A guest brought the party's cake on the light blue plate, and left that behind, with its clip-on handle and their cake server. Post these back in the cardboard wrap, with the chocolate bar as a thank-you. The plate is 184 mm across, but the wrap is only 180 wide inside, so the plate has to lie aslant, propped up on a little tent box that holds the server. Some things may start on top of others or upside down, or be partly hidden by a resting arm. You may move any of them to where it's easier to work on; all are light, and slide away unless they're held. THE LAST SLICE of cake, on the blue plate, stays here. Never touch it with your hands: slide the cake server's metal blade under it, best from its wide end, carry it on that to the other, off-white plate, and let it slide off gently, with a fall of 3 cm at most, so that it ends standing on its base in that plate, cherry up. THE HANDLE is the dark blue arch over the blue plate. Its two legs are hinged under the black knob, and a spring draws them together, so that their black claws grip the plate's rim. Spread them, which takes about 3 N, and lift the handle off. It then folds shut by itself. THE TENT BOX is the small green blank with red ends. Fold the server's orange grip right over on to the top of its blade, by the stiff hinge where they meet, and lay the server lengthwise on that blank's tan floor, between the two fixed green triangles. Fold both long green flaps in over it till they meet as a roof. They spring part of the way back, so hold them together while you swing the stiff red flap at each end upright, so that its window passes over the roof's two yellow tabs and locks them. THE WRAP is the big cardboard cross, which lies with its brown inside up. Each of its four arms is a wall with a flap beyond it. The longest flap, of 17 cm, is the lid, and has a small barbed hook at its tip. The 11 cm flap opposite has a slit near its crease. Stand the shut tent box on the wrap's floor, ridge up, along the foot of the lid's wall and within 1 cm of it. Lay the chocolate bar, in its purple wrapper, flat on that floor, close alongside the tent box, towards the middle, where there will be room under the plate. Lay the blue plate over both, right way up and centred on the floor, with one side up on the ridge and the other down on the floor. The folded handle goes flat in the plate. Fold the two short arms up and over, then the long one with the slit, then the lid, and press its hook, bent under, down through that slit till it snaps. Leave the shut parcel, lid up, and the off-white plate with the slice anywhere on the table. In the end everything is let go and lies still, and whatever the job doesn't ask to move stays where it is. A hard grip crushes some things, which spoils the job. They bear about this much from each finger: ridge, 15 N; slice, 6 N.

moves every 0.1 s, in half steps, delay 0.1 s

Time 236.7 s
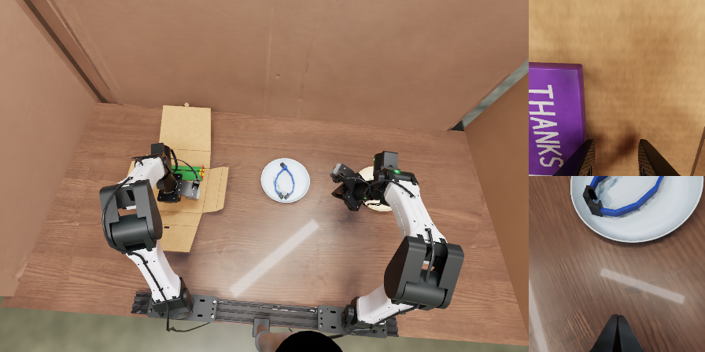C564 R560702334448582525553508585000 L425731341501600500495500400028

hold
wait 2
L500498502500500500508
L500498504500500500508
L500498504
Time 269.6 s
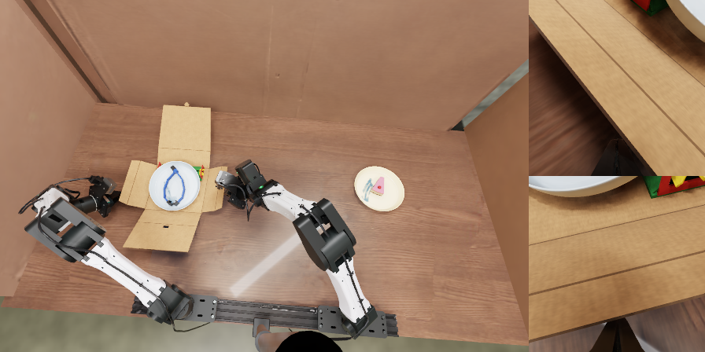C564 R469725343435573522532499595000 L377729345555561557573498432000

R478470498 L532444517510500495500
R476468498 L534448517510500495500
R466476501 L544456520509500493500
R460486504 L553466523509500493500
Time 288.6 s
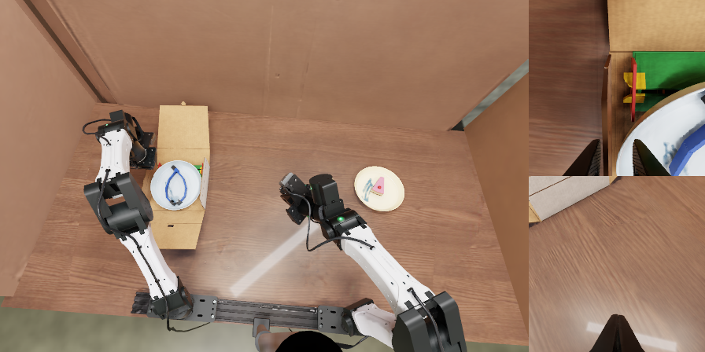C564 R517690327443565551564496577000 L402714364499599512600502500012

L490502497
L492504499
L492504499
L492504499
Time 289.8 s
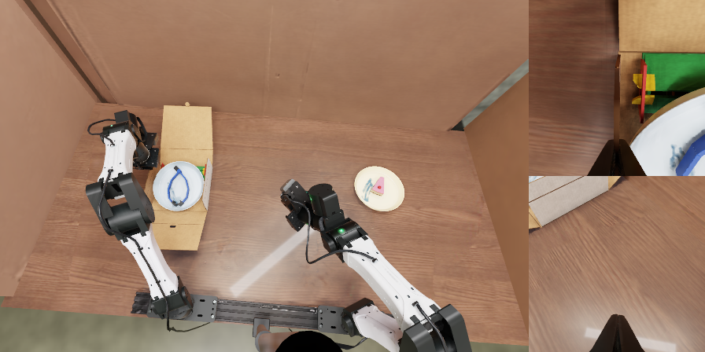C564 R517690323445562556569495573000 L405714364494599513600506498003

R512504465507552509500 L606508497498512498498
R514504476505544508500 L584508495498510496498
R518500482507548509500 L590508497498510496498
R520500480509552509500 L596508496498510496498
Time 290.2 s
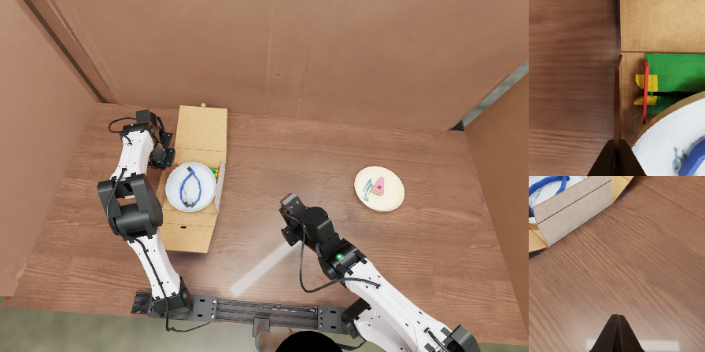C564 R516691315453558566580496560000 L416714365493599513599508492003

R516500478507544507500 L590508495498510496498
R522496480509548509500 L600508494498512496498
R524496475511554511500 L604508493498512496498
R522500476509546509500 L588508493498510496498
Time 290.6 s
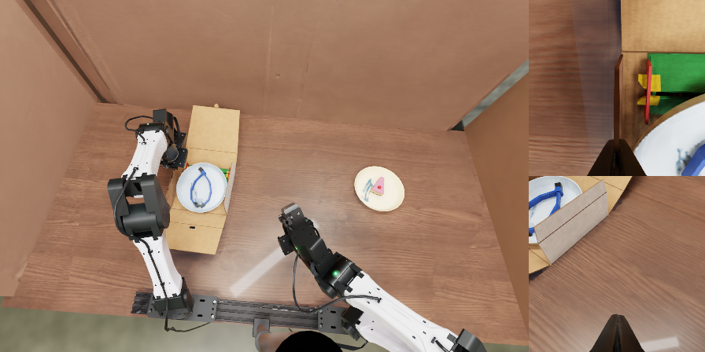C564 R516691309463554575589497546000 L426714366492599513599510488003

R526498481511548509500 L596508492498512496498
R526496481511548509500 L600508494498512498498
R523494486511540507500 L586508493498510498498
R522492500511532507500 L594508494498514498498
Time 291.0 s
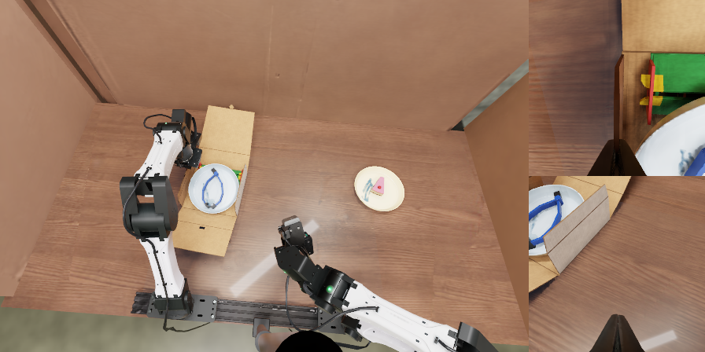C564 R517692303474551582595498531000 L439714366492599514598511481003

R517492508509524505500 L590506497500514500498
R511496507506514501500 L572506497500512502498
R506498503504510500500 L578506500500518504498
R504500502504506498500 L581506504501524506498
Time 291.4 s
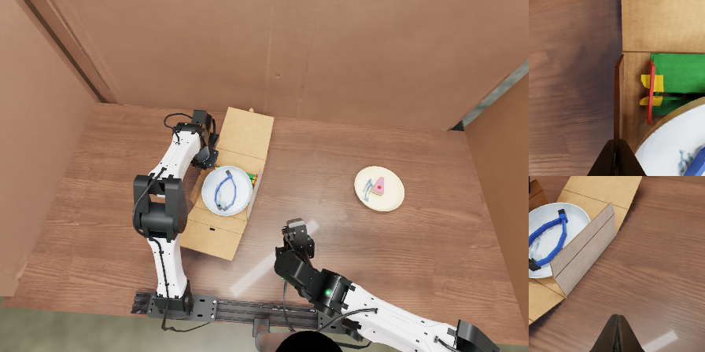C564 R519691303480548585598501522000 L452714366493599515596511473003

R502500502504506498500 L567506507503520508498
R502500502504506498500 L573508511503526508498
R502500502504506498500 L580506514505530510498
R502500502504504496500 L570506515505528510498
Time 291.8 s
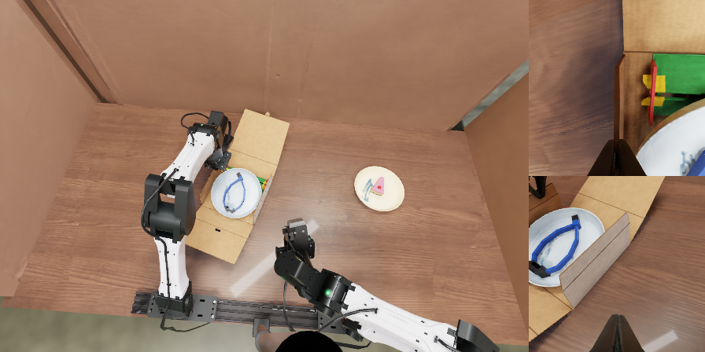C564 R519691304481548586598501521000 L462714367493598516592513463003

R502500502504504496500 L578506514503530510498
R500500502504504496500 L584506516505532510498
R500500502504504496500 L570506515505528508498
R502500502504504496500 L577506508503530510498
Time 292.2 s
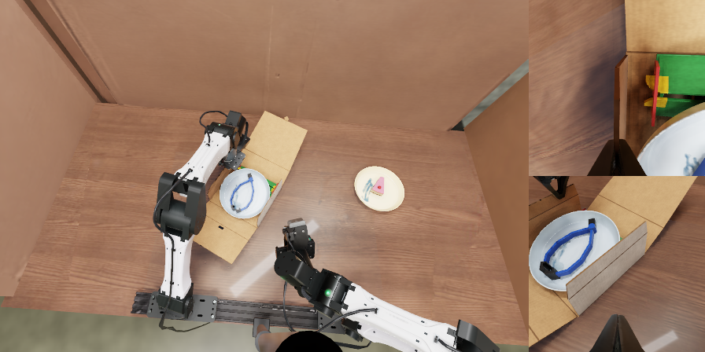C564 R519691304481548586598501521000 L473714369492598520585517450003

R500500502504504496500 L583506510503532510498
R500500502504504496500 L571504509505528510498
R500500502504504496500 L571506505505534510498
R500500502504504496500 L569506503507540509498
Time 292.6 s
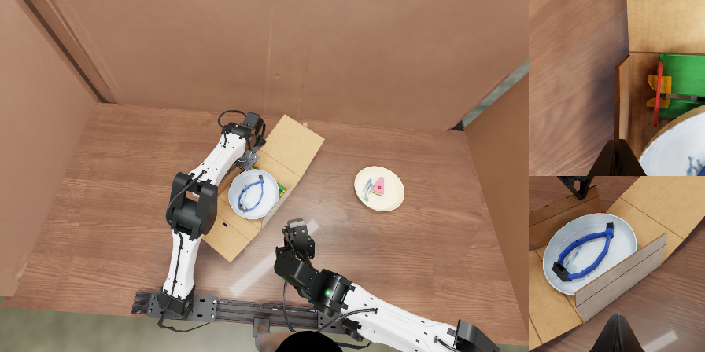C564 R519691304481548586598501521000 L484714370492597523576521439003

R482522498504504496500 L569504503509542511498
R461542494 L566506501509542511498
R453554491 L559506502509538509498
R457562492 L555506504511538509498
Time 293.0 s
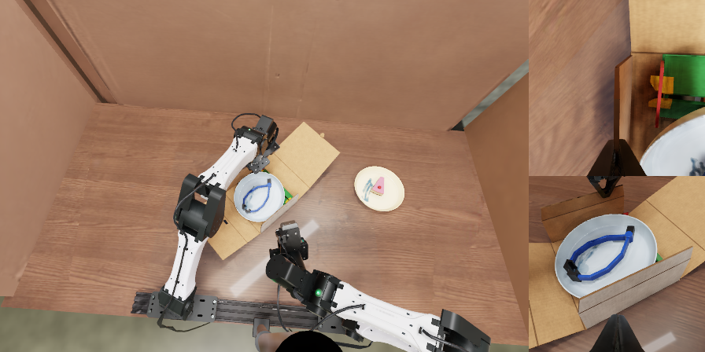C564 R514695303481548586598499522000 L494714369494596527563524427003

R459566496502506502500 L557506502511540511498
R470558497500506502500 L548508499509536511498
R484550504 L550510493507540513498
R489542513 L551512491510544515498
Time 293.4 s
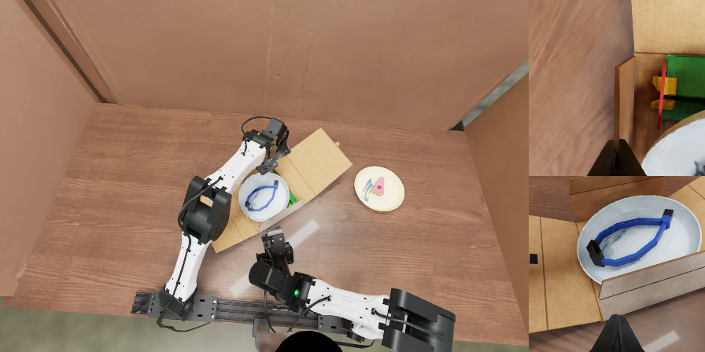C564 R506705302482548586598499522000 L503713370499595532550529418003

R494538517 L557512486512550515498
R502538516502504496500 L558514478514552515498
R505528512 L551510473512550515498
R509520511499502494500 L547502473511546509498
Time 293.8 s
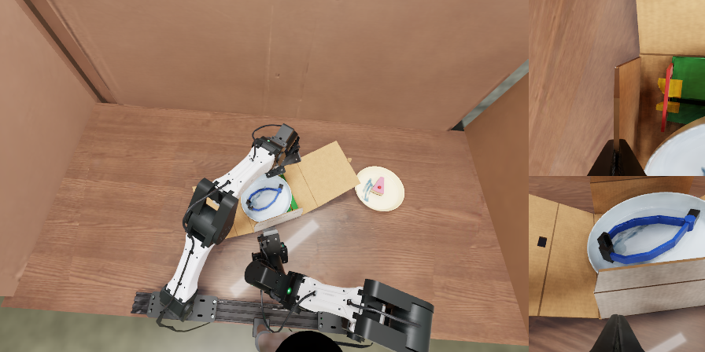C564 R503711303481547586598502521000 L511715369502592539530536412003

R511514509499502494500 L541502468507540507498
R509510507 L538500462503538508498
R506508503 L534500462503536506498
R506508503 L534500462503532506498
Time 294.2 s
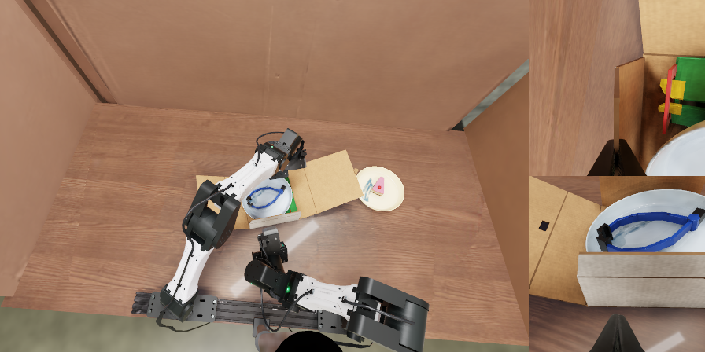C564 R503712304482547586598501520000 L516715368507590543516542411003

R506508503 L529500465501528506498
R506506503 L529500465501526506498
R506508503 L529500465501526506498
R507506505 L529500465500526504498
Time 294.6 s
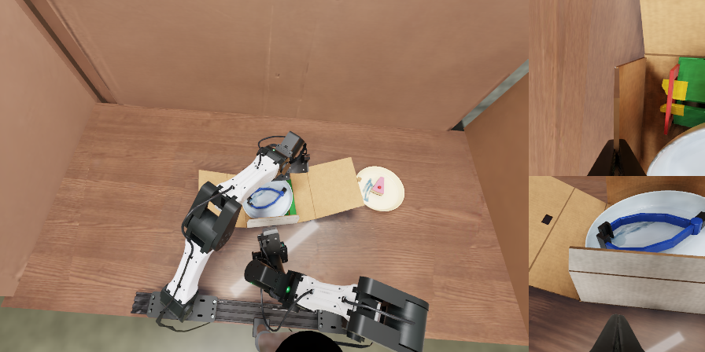C564 R503712304482547586598501520000 L518715367510589544508544410003

R506508503 L527500467500524504498
R504508504 L523500468500522504498
R506508503 L519500470500518504498
R506506503 L517500470498516504498
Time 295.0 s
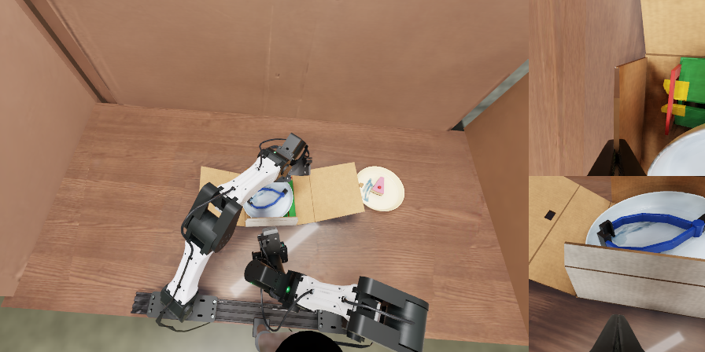C564 R503712304482547586598501520000 L520715366512589545502545411003

R506506503 L515498472498514504498
R505506506 L515500472498512504498
R504506504 L513500474498512504498
R504506504 L513500474498512504498
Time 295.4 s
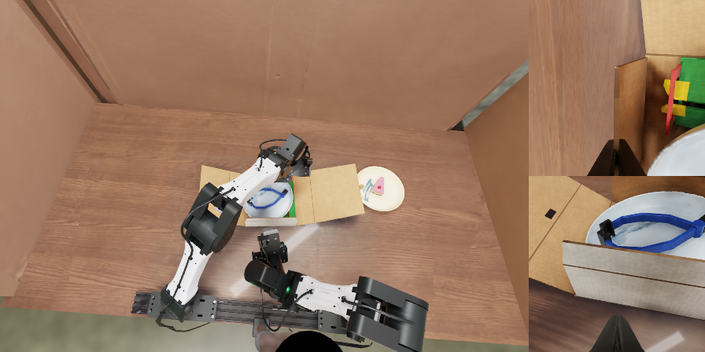C564 R503712304482547586598500520000 L520715366512589545501545411003

R504506504 L513500474498512504498
R504506504 L513500474498512504498
R505506506 L513498474498510504498
R504504504 L513500474498510504498
R504502504 L510500477498510502498
R504502502 L506500479498506502498
R504502502 L504500481498506502498
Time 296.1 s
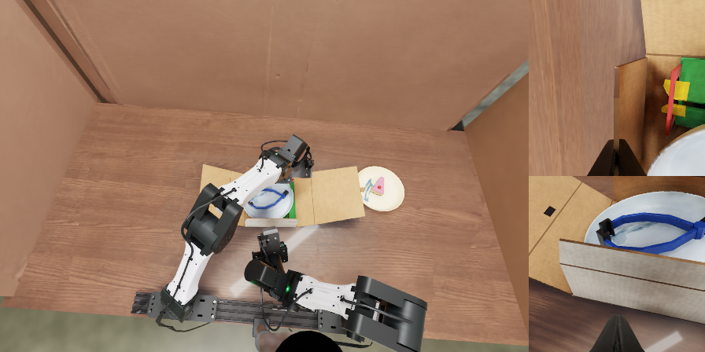C564 R504712304482547586598500520000 L521715365513589545499545411003

R504502502 L504500483498506502498
R504502502 L504500483498506502498
R504502502 L504500483498506502498
L504500483498506502498
L504500483498506502498
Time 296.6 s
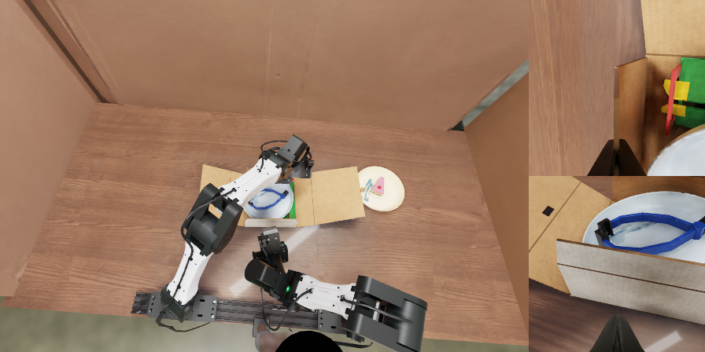C564 R504713305483547586598499520000 L521715364513589544499545411003

L505500485
L503500490
L501500494
hold
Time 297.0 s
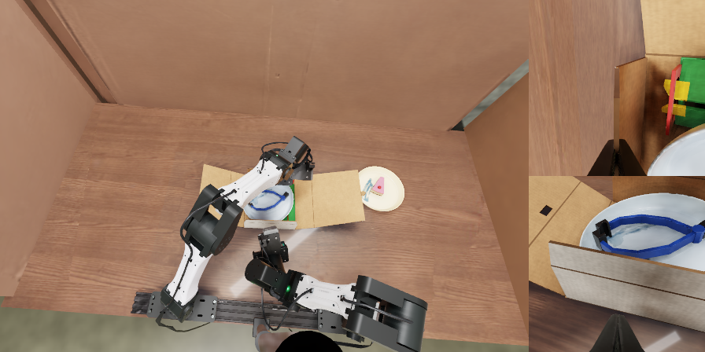C564 R504713305483547586598499520000 L522715363514589544496545411003

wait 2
R498500504
R501500508
R502502518
R503506526
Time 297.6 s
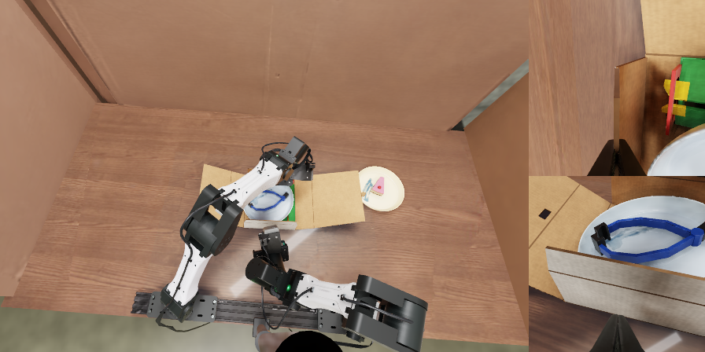C564 R504712306483547587598500519000 L522715363514589544496545411003

R501508534
R500508536498496496500
R496504535500496496500
R491500533500494496500
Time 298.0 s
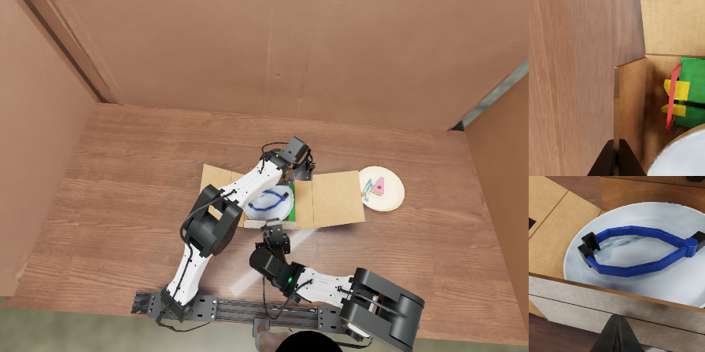C564 R506713312485546587598500517000 L522715363514589544496545411003

R487498529498494498500
R485494532496496500500
R485494534492498499500
R485494534488498499500
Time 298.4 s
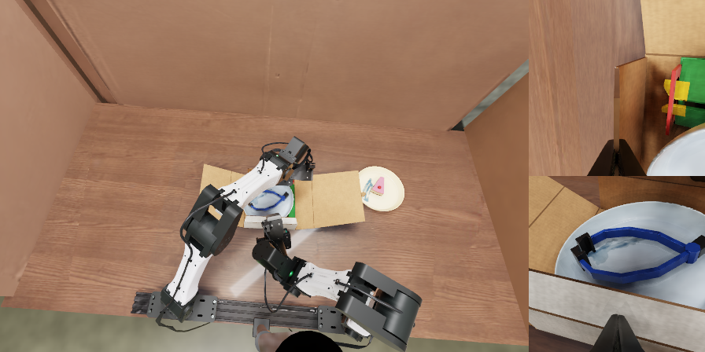C564 R507714315484549586598498520000 L522714363514589544495545411003

R487496533486500499500
R491498531484502502500 L496500498
R493502529484502502500 L496502496
R494504525482502502500 L498502496
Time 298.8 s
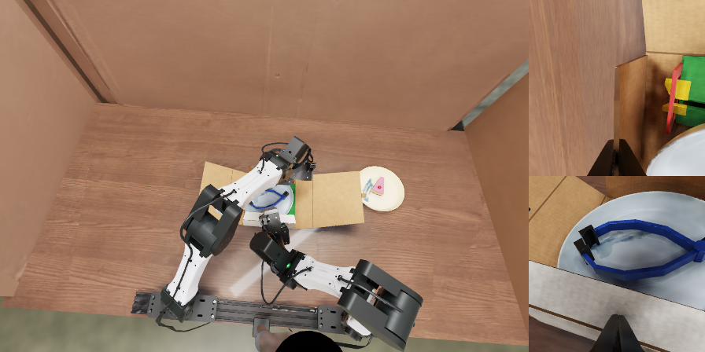C564 R506715317484556581598497521000 L523714363514588545494546411003

R496508519482502500500 L498502496
R493512511480502500500 L498502496
R493514507480502500500 L498502496
R493514507480502502500
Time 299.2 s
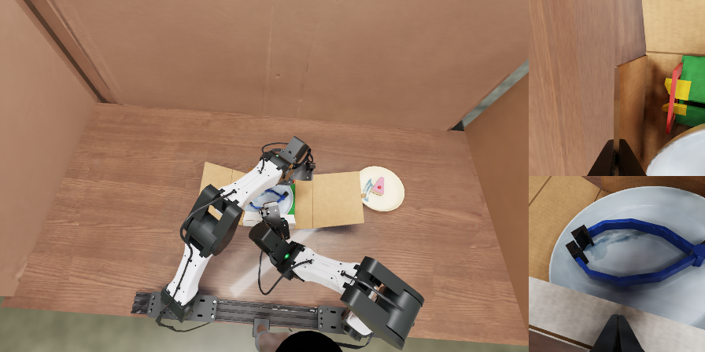C564 R506715320486563576598497521000 L523714363514588545494546411003

R492514505482502502500
R492516503484502502500
R492514501488500503500
R492512501490500503500
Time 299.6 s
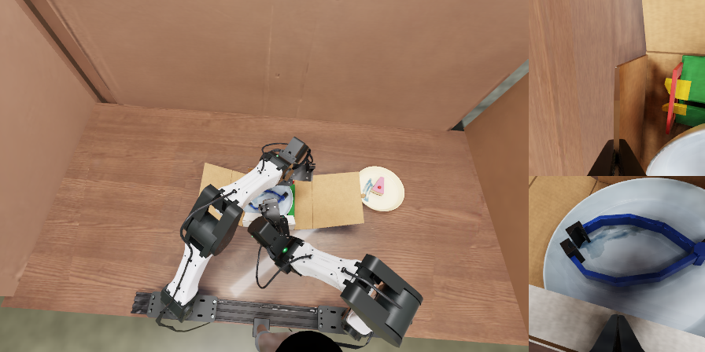C564 R506716320487568572598497520000 L522715363514589544494545411003

R494510499492500503500 L500496502
R494510499494500503500 L500496502
R494510499494500503500 L500496502
R494510499494500503500 L500496502
R494510499494500503500 L500496502
R494510499494500503500 L500496502
R494510499494500503500
R494510499494500503500 L500496502
